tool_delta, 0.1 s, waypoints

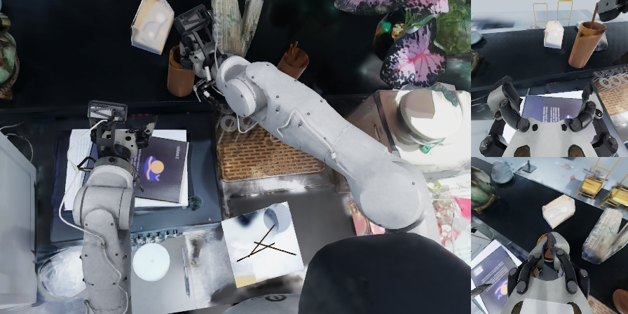R 17 711 542, -58 45 68, 76 -1 65, 3. L -101 777 388, 3 27 96, 100 -2 -3, 120. Camera 1072, 18 92 35, 98 -20 0

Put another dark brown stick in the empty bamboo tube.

R499501500500500501517
